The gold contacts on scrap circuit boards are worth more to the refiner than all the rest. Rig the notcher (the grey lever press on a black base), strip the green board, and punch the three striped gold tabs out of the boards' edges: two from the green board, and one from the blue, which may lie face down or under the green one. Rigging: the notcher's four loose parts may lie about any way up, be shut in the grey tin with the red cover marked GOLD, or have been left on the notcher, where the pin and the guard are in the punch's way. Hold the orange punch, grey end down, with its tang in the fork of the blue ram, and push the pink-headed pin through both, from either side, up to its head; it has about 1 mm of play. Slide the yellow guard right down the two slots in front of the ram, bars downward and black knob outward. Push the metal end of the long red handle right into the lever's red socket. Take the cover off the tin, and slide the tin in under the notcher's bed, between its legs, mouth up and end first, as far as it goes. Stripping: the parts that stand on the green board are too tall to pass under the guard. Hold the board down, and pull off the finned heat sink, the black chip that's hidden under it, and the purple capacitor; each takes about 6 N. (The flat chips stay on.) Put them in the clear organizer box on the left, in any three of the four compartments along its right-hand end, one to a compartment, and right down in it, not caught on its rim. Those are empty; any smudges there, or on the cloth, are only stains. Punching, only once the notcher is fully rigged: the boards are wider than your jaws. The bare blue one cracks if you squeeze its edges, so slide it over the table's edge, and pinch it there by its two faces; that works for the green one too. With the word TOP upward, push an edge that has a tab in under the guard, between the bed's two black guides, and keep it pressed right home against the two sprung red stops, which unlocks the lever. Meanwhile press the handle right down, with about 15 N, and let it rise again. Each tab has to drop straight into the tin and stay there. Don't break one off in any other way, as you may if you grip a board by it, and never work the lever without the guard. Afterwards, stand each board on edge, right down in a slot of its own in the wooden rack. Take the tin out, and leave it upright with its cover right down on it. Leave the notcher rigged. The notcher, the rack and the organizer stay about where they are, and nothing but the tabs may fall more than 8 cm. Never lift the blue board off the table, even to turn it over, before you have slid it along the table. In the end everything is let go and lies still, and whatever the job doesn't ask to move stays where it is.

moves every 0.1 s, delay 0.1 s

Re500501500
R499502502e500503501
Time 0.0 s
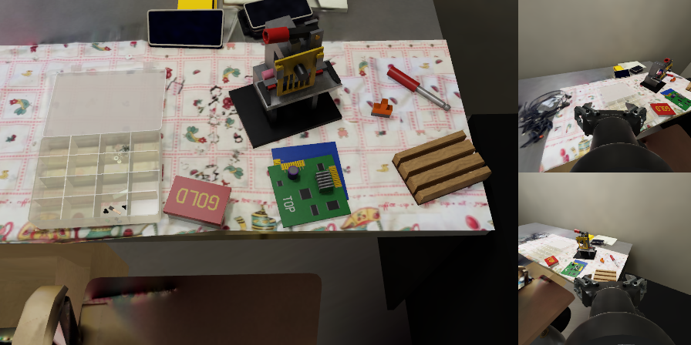C562 R612658337464559573589499545102e640622193 L389664351525560576595498470101e373619203

R498504504501501501500e500506502
R497506506501502502500e499509502
R495507508501502503500e499511504
R492508509502502503500e499514505
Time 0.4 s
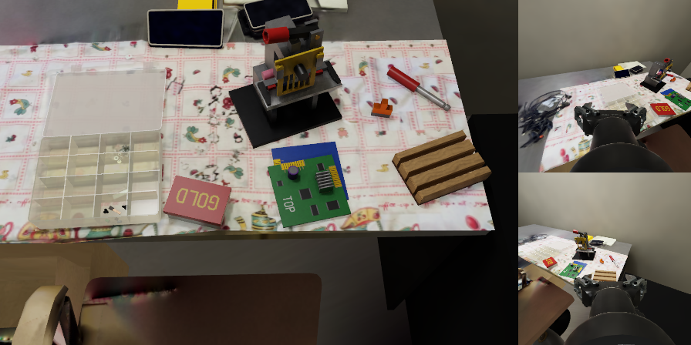C562 R611660339464557574590500543102e640624194 L389664351525560576595498470101e373619203

R490510511502502503500e499516506
R487511513502502504500e499519509
R484511515502502504500e498520511
R481511517502502505500e498521513
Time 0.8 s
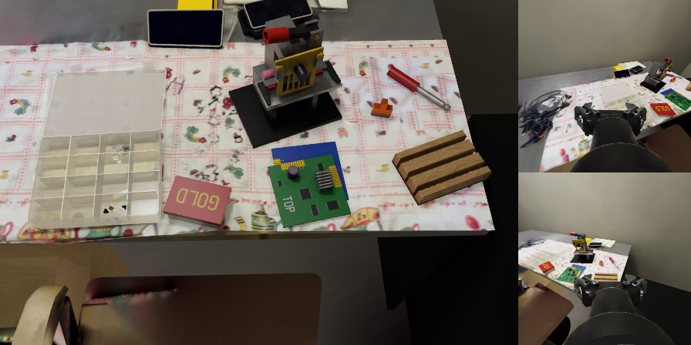C562 R607665344465554576592504540102e640631197 L389664351525560576595498470101e373619203

R476510518503501505500e498522515
R473511520503501504500e497523518
R469510521502500504500e497523521
R464507522503500504500e497522524
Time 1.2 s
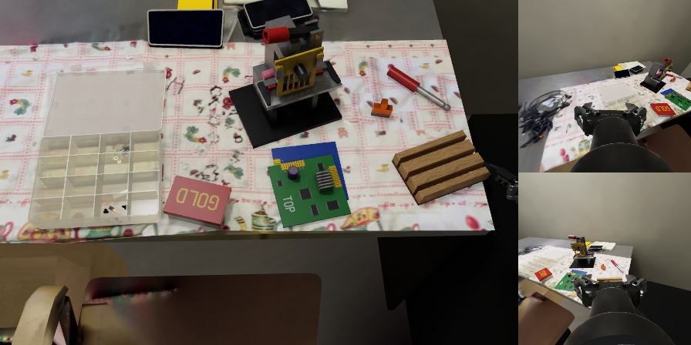C562 R598670352463549579592508538102e639640204 L389664351525560576595498470101e373619203

R463506522503500503500e497520525
R457505521502498503500e496519528
R455502522503498503500e496517531
R453501521503498502500e496515533
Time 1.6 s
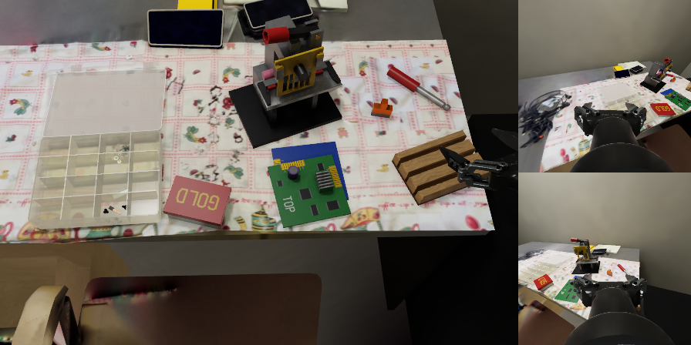C562 R585673360462546580592510538102e638647213 L389664351525560576595498470101e373619203

R452500519503497501500e496512535
R450496518503497500500e495509536
R451495517503497499500e495507538
R451493514503496498500e495503538
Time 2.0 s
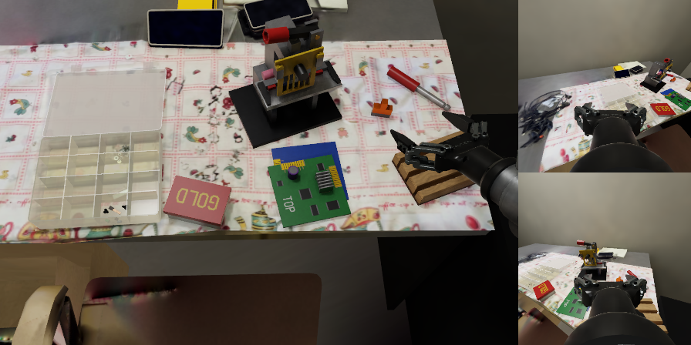C562 R567674369460543581591509540102e637652227 L389664351525560576595498470101e373619203

R454493513504497497500e495499537
R456492511504497496500e496496537
R458492508504496495500e495494536
R462491507504497494500e496491534
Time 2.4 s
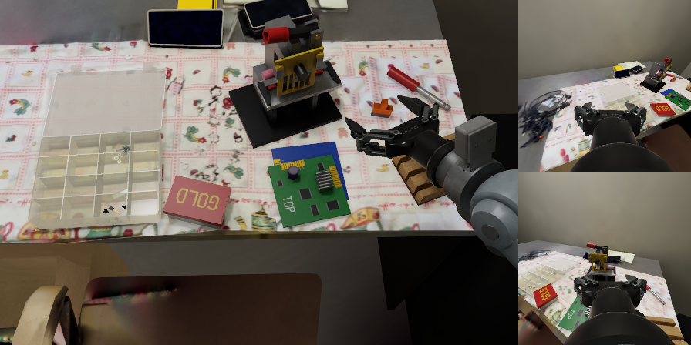C562 R547672375458541581589502545102e635652244 L389664351525560576595498470101e373619203

R467492506504498494500e496488533
R470492505505497494500e496486530
R475492505505498493500e496485528
R480493505504499493500e496484526
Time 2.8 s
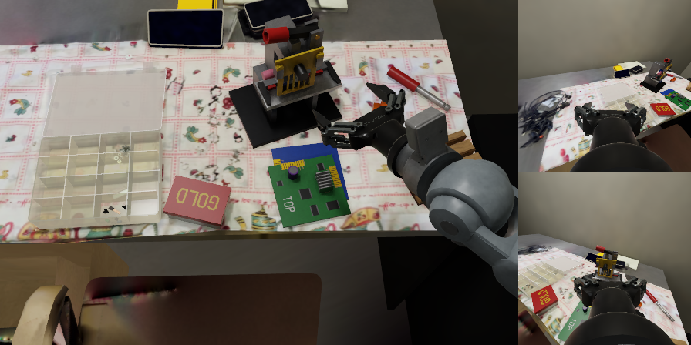C562 R536670378460540582588493547102e634648255 L389664351525560576595498470101e373619203

R483493503504499493500e497483523
R488494503505499493500e498483519
R490494503504499494500e498484517
R493495503504500494500e498485515
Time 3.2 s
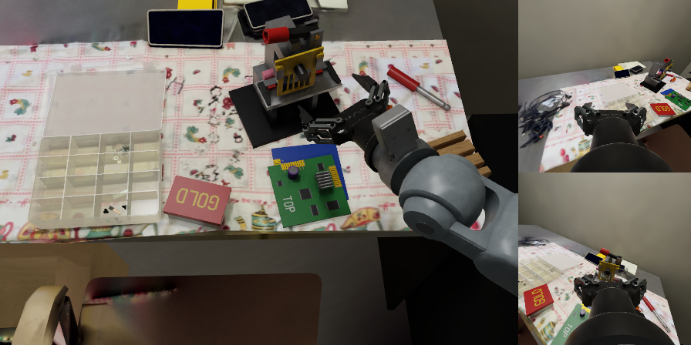C562 R530668380463539584586480547102e633641265 L389664351525560576595498470101e373619203

R495494503504500495500e498487513
R496496501503500496500e498488510
R498496502503500496500e499490508
R497497501502499497500e499493506
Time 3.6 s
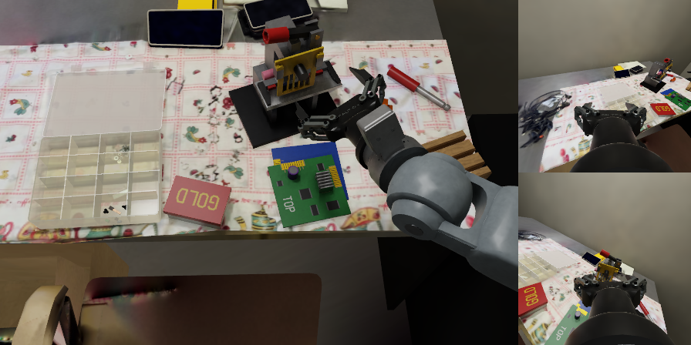C562 R529666381467538587585471545102e632635270 L389664351525560576595498470101e373619203

R498497501e499496503
R499498500e499499502
hold
hold
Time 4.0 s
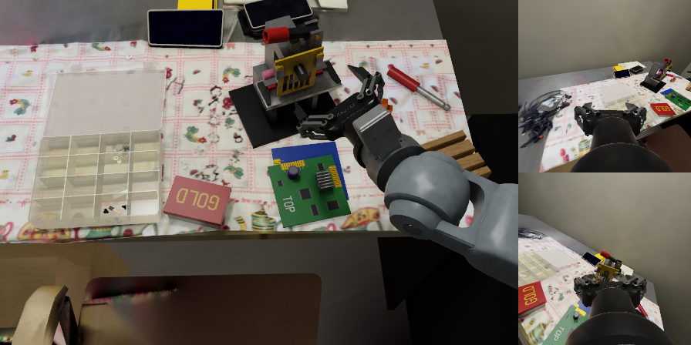C562 R528666382468538587584469545102e632633271 L389664351525560576595498470101e373619203

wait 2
R499503502503500498460 L508504500499504501500
R499506504507499497460 L516508500499508502500
R498514504510498495460 L525514501498513504500
R500519506512498493471 L530517500497516504500
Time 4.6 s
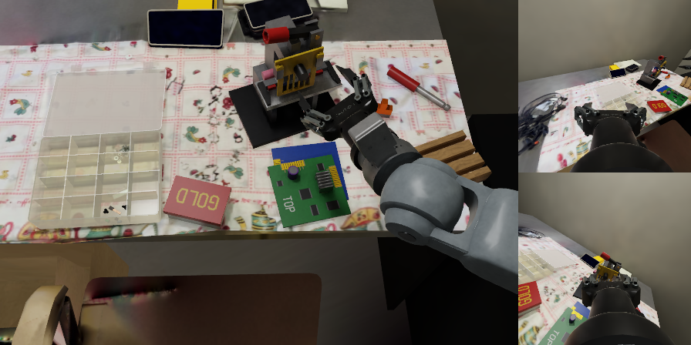C562 R527665382468533589583464544072e631634272 L393665351528561574594500465101e373617205

R499516504506499496483 L518511500498509503500
R501516505506499496492 L516512500498509503500
R500513508513498494500 L527516500498514504500
R501518504507499495500 L519512500498510503500
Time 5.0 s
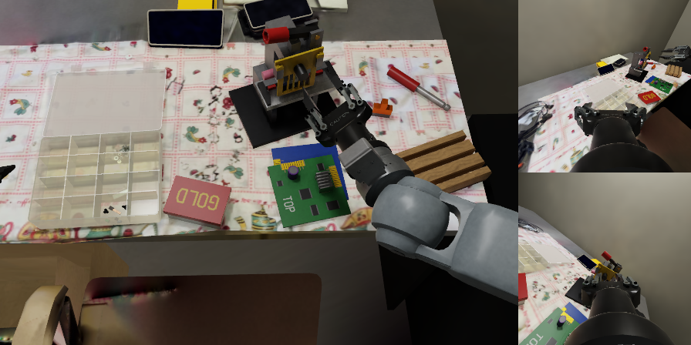C562 R527670385467519592577449538043e630637272 L405670351540564566584504446101e372610212

R501518504507499495500 L518513499497510503500
R499512507513498493500 L526516500497514504500
R501518505507499495500 L519511500498510503500
R502516506507499495500 L518512500498510503500
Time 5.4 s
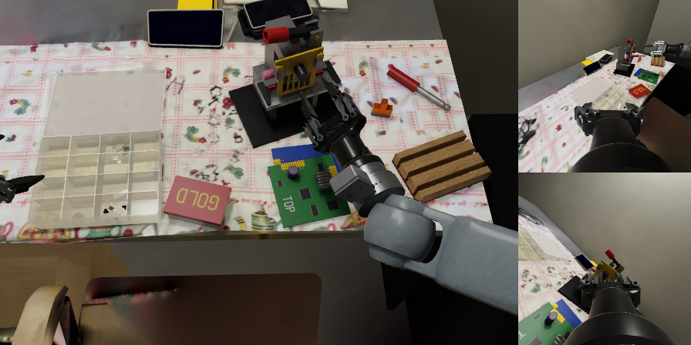C562 R526675387466509594572438532043e627641274 L415675351547568556573505432101e371603222

R501514508512498494500 L526516500498514504500
R501517505507499495500 L519512500498510503500
R503511503 L517512500498510503500
L525516500498514504500
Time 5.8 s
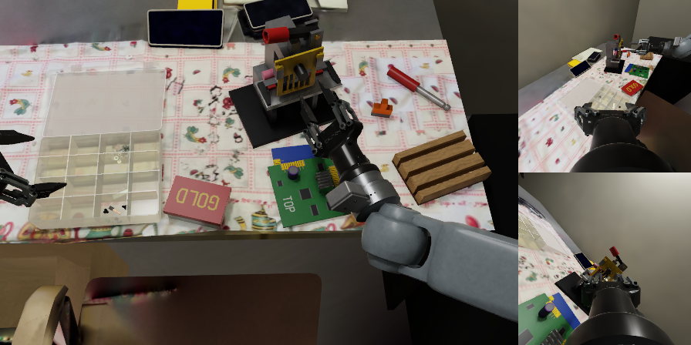C562 R526680389464501593567430526043e625644275 L422679351552571548563507422101e372597230

L519511500498510504500
L518511500498510504500
L526515500498514504500
L520511500498510503500
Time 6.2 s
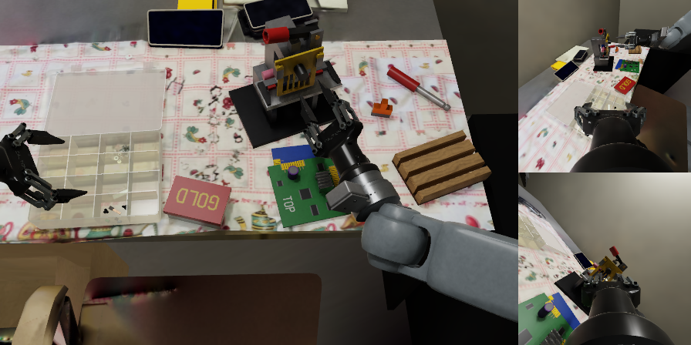C562 R526680389464501593567430526043e625644275 L433685351556575535546508411101e376592242

L518510501498510503500
L525514502498514504500
L520509502499510503500
L518509502499510503500
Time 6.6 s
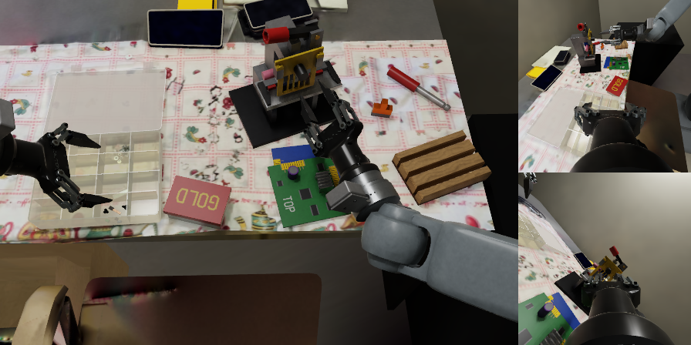C562 R526680389464501593566430526043e625644275 L443690351557578523529507405101e381589255

L525514501498515504500
L521510501499511503500
L518510503499510503500
L525514501498514504500
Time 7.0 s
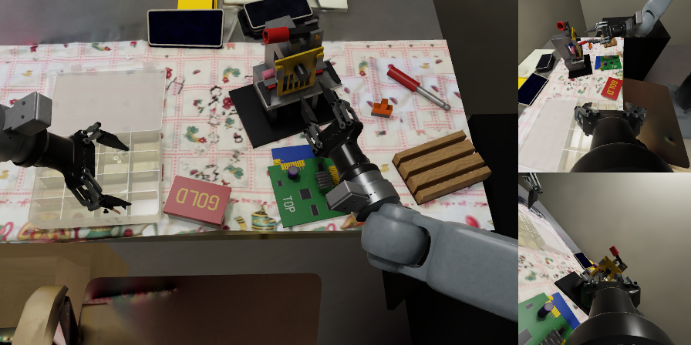C562 R526680389464501593566430526043e625644275 L451694351557581512513506401101e387588266

L522509501499510503500
L517508503499508502500
L518511502498510503500
L521510501499511503500
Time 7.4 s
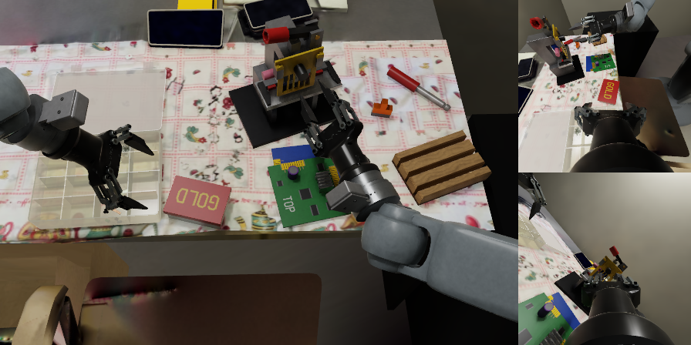C562 R526680389464501593566430526043e625644275 L458698351555583503499504400101e393589275

L510505503500506502500
L508505501499505502500
L510505501499505502500
L511505501499505501500
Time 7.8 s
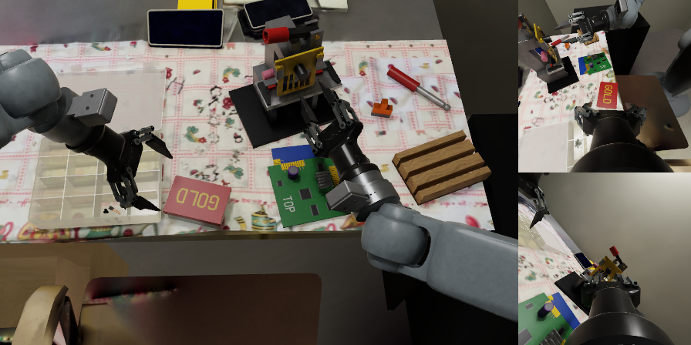C562 R526680389464501593566430526043e625644275 L465701351552586495487502401101e400590282

L507504501500505501500
L506504501500504501500
L507503501500503501500
L506503501499503501500
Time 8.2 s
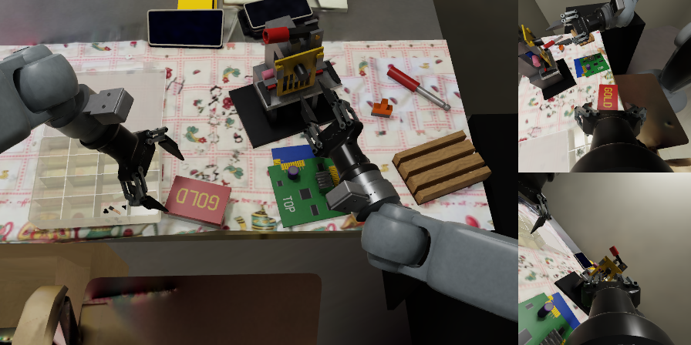C562 R526680389464501593566430526043e625644275 L469703351550586491480501402101e404590286

L507503501499503501500
L506503501500503500500
L503501500
hold
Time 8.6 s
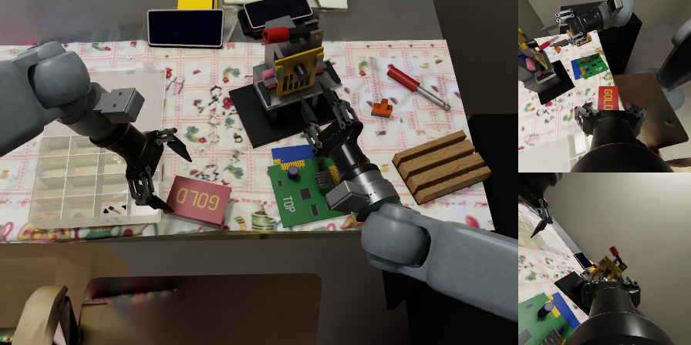C562 R526680389464501593566430526043e625644275 L471704351549586489477501403101e406591288

hold
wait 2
R497498507 L504508499
R494497514500500501500 L508515498499500501500
R496496511 L507512497
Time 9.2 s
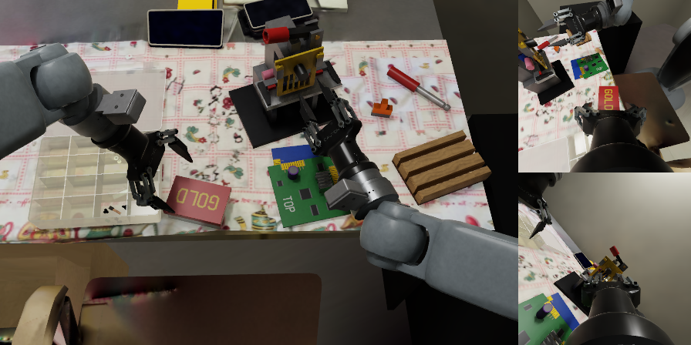C562 R525680391464501593567430526043e624644276 L472706351549587488476500403101e407592288

R497498510 L505508499
R496499510 L504510500
R496498508 L503509499
R498499507 L503507499
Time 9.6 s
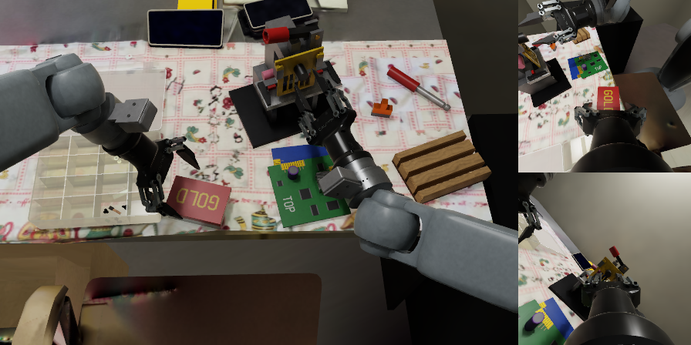C562 R524679395464500593567430526043e621645279 L474710350548587487476499403101e409594290

R497500507 L503506501
R497499507 L503507499
R497499506 L502507500
R498499506 L502507500
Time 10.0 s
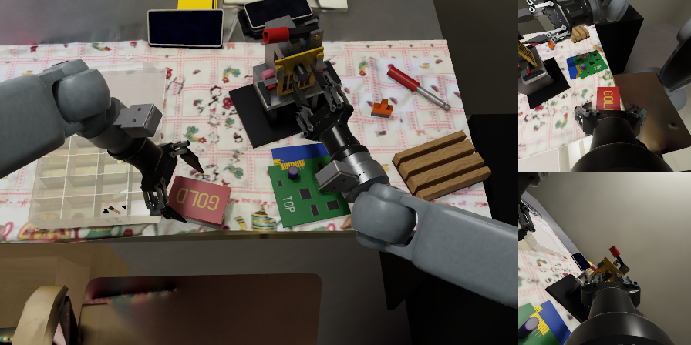C562 R523679397464500593567430526043e620645280 L476712350548587488476499403101e409596291

R498500506 L503507499
R498500505 L502505500
R499499503 L501503500
R499499501
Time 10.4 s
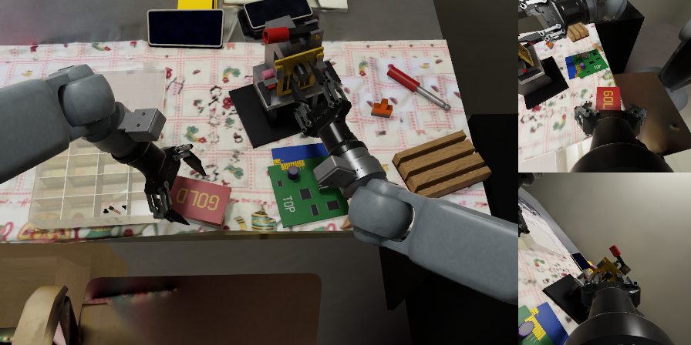C562 R522680399464500593567430526043e619646281 L477714350548587487476499403101e410597292

R500499501501500501460 L500501501500499500460
R500499500500500501460 L500501501500499500460
R500501500500500500470 L500500500500500500460
R501500500500500500482 L500500500500500500460
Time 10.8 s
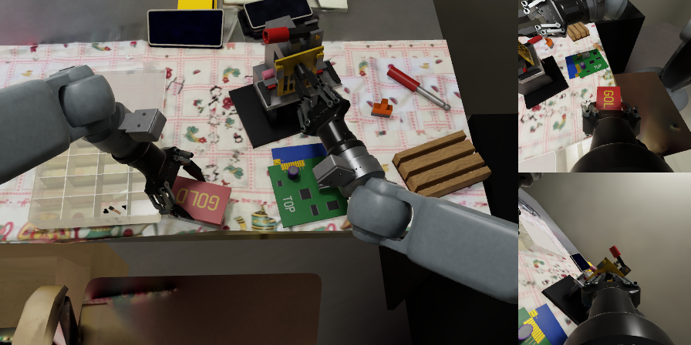C562 R522679399464500593567431526020e618646281 L477715350548587488476499403075e410597292

R501500500500500500482 L500500500500500500460
R501500500500500500482 L500500500500500500460
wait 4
R501490500 L500487501
R501480500 L500475501
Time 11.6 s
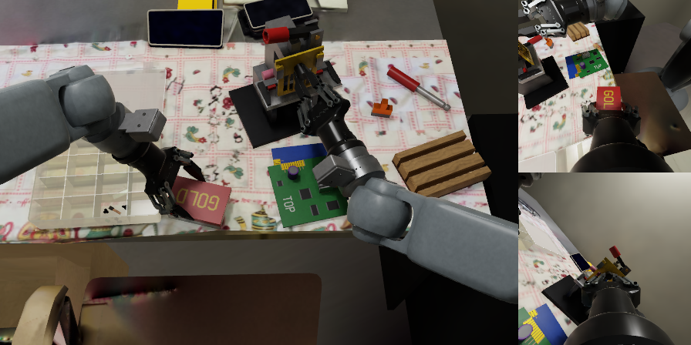C562 R522679399464500593567430526020e619645281 L477714350548587488476499403075e410596292

R500472500 L501472515500496500490
R501472501 L501477527500493500490
R501475501 L501487536501492500490
R501478500 L500495539501492500490
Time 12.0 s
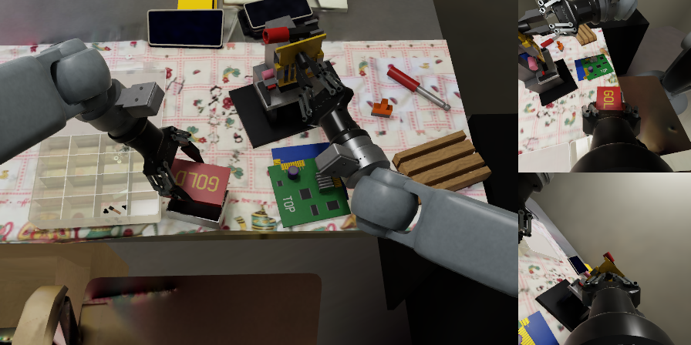C562 R522672399464500593567430526020e620643281 L477706355548587489481499402075e411593291

R501481500 L499501536500492500490
R501480501 L499508534500492500490
R501479501 L499514533500493500490
R501481501 L499516526500494500490
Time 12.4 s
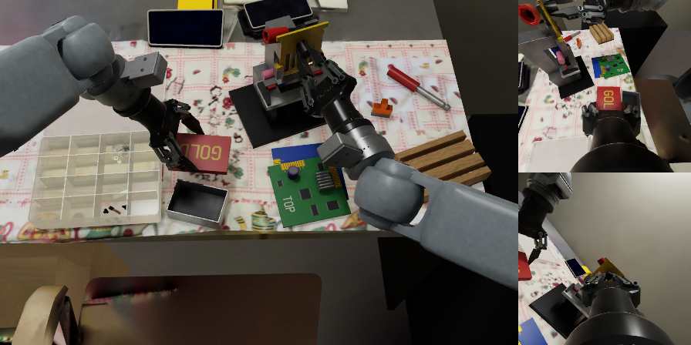C562 R522663399464500593567430526020e622640281 L478707371549587496493499400075e418599297

R501479500 L499516526501494500490
R501475500 L499517528501494500490
R502477498499500499490 L500518520500496500490
R504485496497500498490 L498514515500497500490
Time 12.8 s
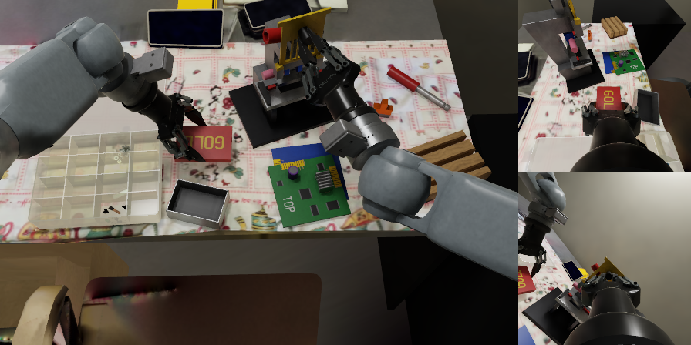C562 R522657399464500593567430526020e624637281 L478713380549587499500499400075e425608301

R508502488491500496490 L498513509
R512515482486499495490 L499514504
R514519480485499494490 L500508501
R515519480485499493490 L501502501
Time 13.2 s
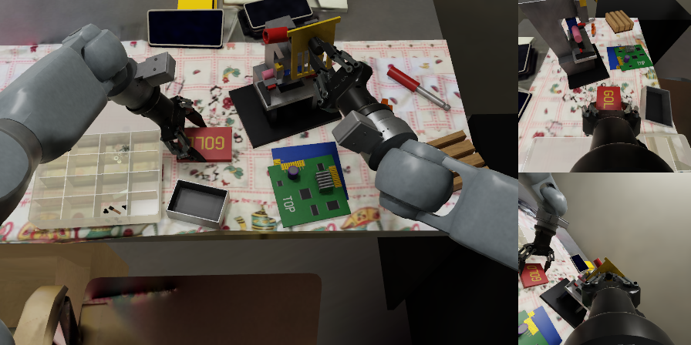C562 R527660394465518592562431537020e629631277 L477720383549587500502499400075e430615302

R507510486491499496490
R509511487491499496490 L500500500500500499516
R512521481485499494490 L500500500500500499516
R510511488491500496490e505482498 L500500500500499500514
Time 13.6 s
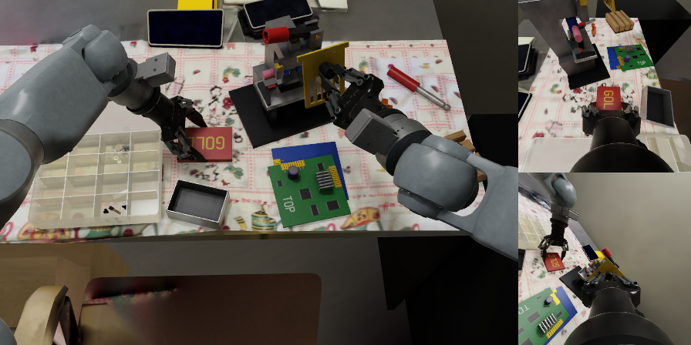C562 R532668388466538586557435551020e632626274 L478720383550587501502499400081e430615302

R508511488491499496490e504481500 L500500500500499500505
R513521482486499493490
R511511489491500495490
R508512487490499496490
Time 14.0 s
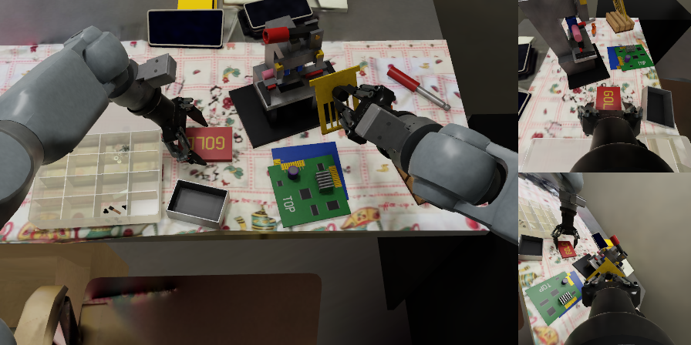C562 R537674382469554578552441561020e634620273 L478721383550587501503499400090e430615302

R513522481485499494490e501476503
R511513489491500496490e500476503
R514512491491500495490
R516521483486500493490
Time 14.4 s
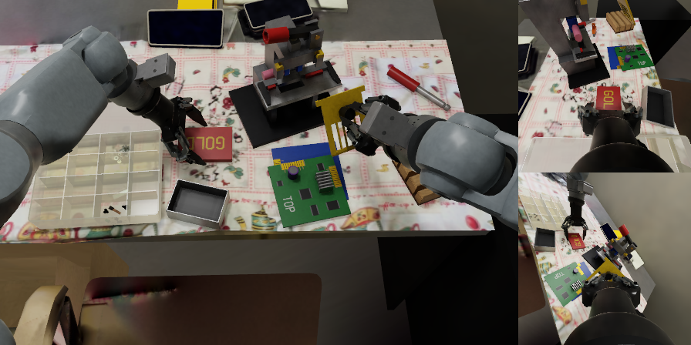C562 R541682376472568567548449571020e634612274 L478721383550587501503499400090e430615302

R512512491491500494490
R512511491491499494490
R516521484486499494490
R512513491491500495490
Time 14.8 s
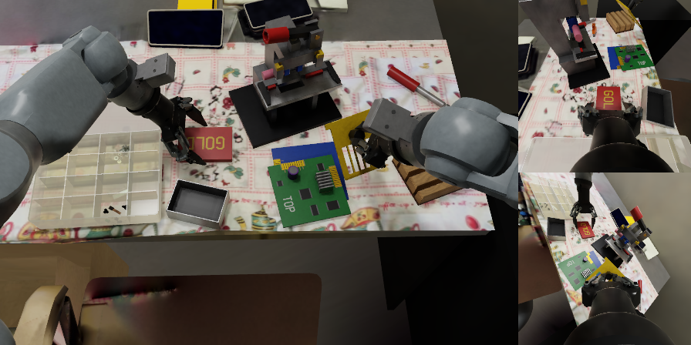C562 R545688370477580556544458579020e632601277 L478721383550587501503499400090e430615302

R513513491491500495490e485472511
R515521483486499493490e479467515
R514514491491500494490
R514513492491500494490
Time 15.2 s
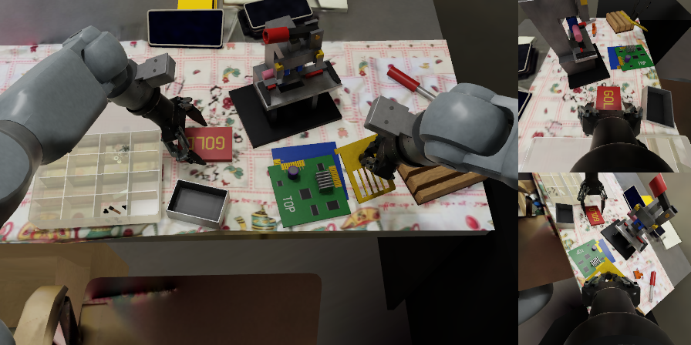C562 R550697363483590539541470586020e626589282 L478721383550587501503499400090e430615302

R516521483485500493490e477481516
R512514491490500495490e478480514
R514513493491500495490
R516518486487500494490
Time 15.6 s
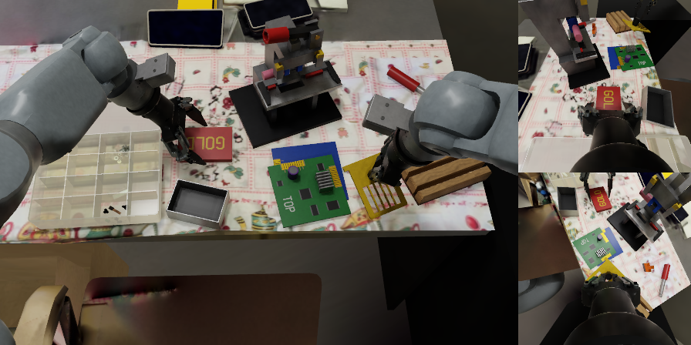C562 R555704357490597523538483591020e618582288 L478721383550587501503499400090e430615302

R511514491491500495490e475486514
R510512493493500496490e473484513 Le497504499
R512512492492499495490 Le497504499
R510510494494500496490 L501501498
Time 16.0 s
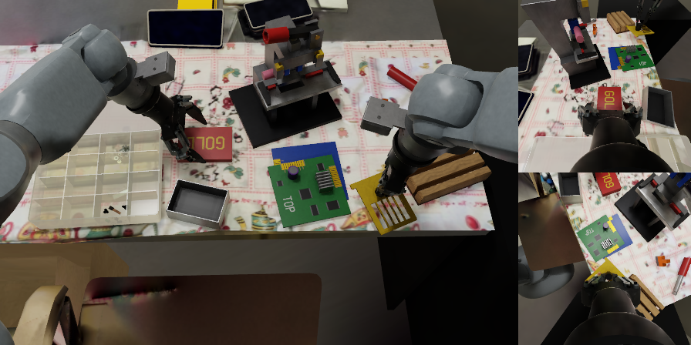C562 R559709353495599510537493592020e610578293 L478720384549587502503500400090e429615302

R507510496496500497490e479492510 L500502497
R505510494496500498490e475489510 L499502497
R506508497497500498490 L499502498
R505505499 L499502498
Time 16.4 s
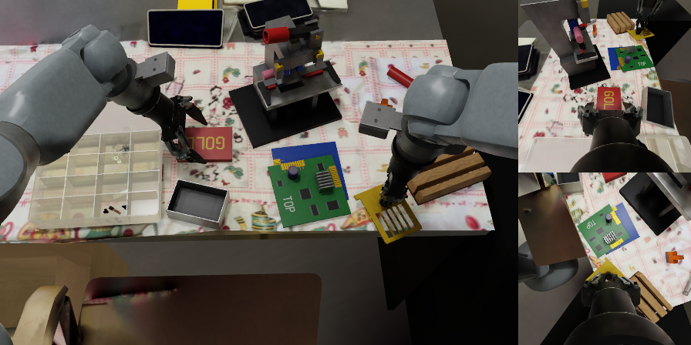C562 R562714350499600502537499593020e601575297 L478720384550587501503500400090e429616302

R502505499e481493506 L499502499
R500507499e476490507 L499502499
R503506502500499498490
R503506501
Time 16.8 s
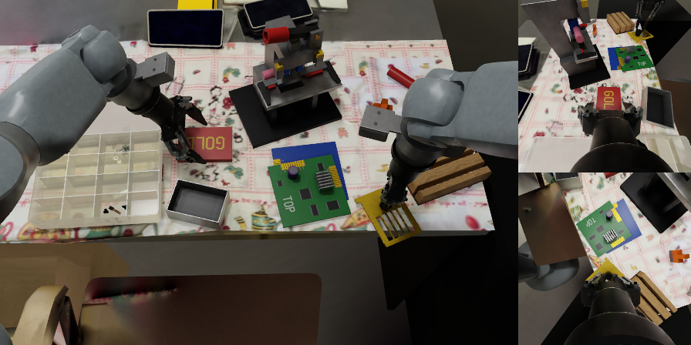C562 R562716350499600501537500593020e595573299 L478720384550587501503500400090e429616302

R501507500
R500505500e485496504
Re485495503
R502499501500499499516
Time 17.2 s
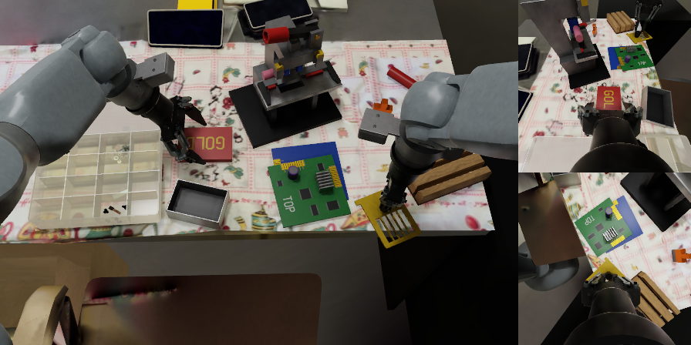C562 R562718349499600500538500593020e592573300 L477720384550587501503500400090e429616302

R502499500500500500516
R500499501500500500513
hold
hold
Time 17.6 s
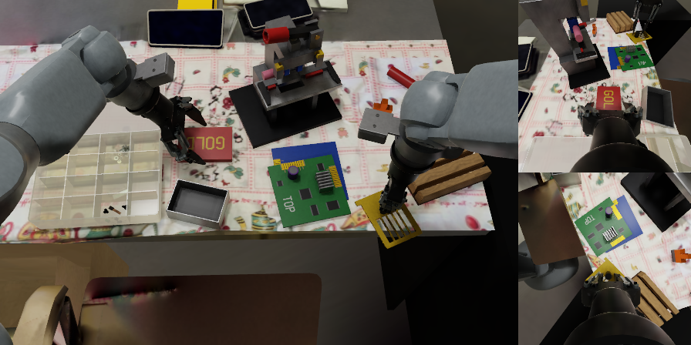C562 R562718350500600500537500593034e591572301 L478720383550587501503499400090e428616302

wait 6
R501487501 L495488500
R501473502 L490476500
R501472510506506503526 L496467507502497494460
R501479514510512505526e509481485 L507467510503494488460
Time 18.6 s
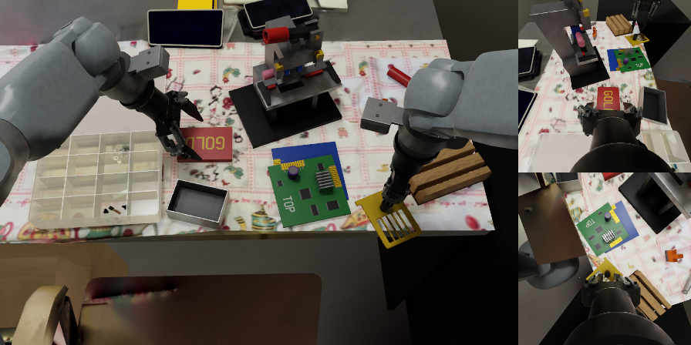C562 R563711352499600502539499592038e591568298 L476714384551586502504500400085e426613301

R501490505505508504518e497485492 L507481505501495491460
R501494508506507503505 L512483508502495491477
R500496513509512505500 L520479512503493486489
R500494513510514507500 L520477513504492484500
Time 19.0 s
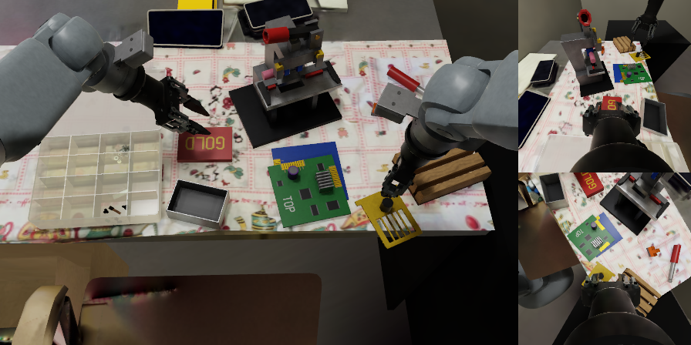C562 R563707357494599514553491585060e594563294 L481705388563577509512502401040e421612299

R498494513510513507500e514498491 L520480512504492484500
R498495514511513507500e512499492 L522478511503492484500
R500496514511513506500 L521478511503492484500
R500497512510513506500 L521477512503492484500
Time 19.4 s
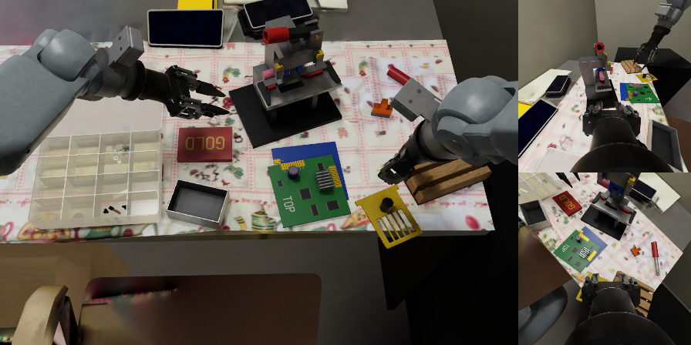C562 R564704364490594532570483570060e601564291 L490696393578559521524502403039e416615296

R498497513510513507500 L521478512503492484500
R498500512510513507500 L521478512504492484500
R499502512510513507500 L520478512503492485500
R497504512509513507500 L512487506501495491500e499501499
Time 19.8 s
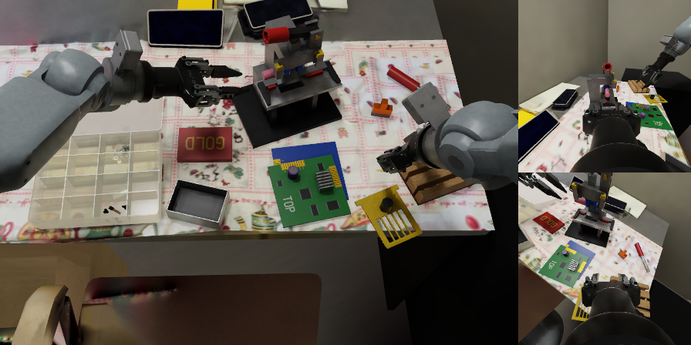C562 R565703372490586550584480551060e607568289 L499687399586539533536500407039e413620294

R498505512509514507500 L504495501501499497500
R498505513510514507500e511524505
R499507512510513506500e510526506
R499509512510513507500
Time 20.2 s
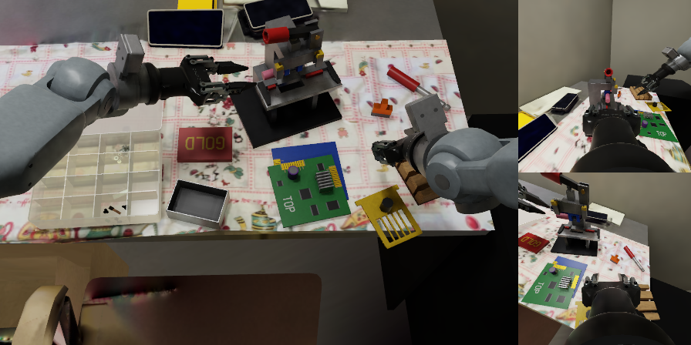C562 R565703379495576564594482529060e610576291 L501685399587534536538499408039e413620294

R498510512510513507500
R500511513509514507500 Le501492502
R500510515510514506500 Le502492502
R499506509506508503500
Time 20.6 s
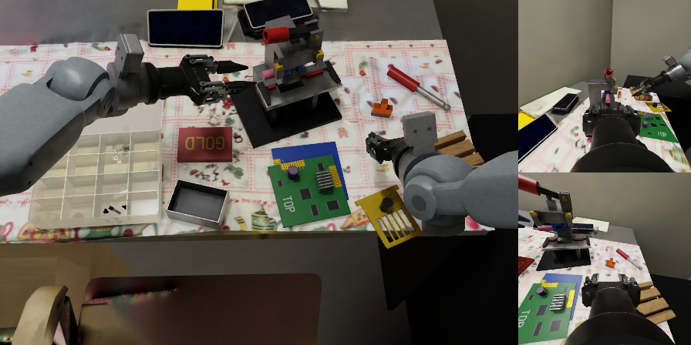C562 R566706385502565576599488507060e610586295 L501685399587534536538499408039e413619294

R499507506504506503500
R501504511507509504500
R500507509506508504500
R499505504503504502500e502516502
